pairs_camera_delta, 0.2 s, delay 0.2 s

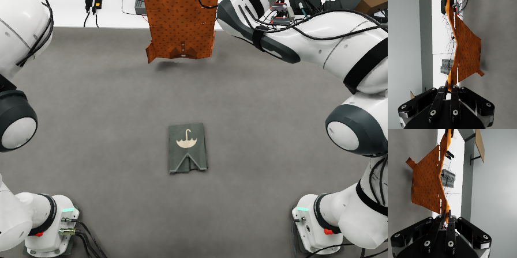R 67 -530 788, -16 -46 87, -2 -88 -47, 11. L -160 -522 777, 2 -30 95, 3 95 30, 12. Camera 1023, 3 -39 -92

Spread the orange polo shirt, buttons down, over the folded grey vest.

R: position x=+0 y=+3 z=-1 rotation rx=-0.3 ry=+0.2 rz=-0.3 grip=-11 | L: position x=-1 y=+2 z=+1 grip=-11
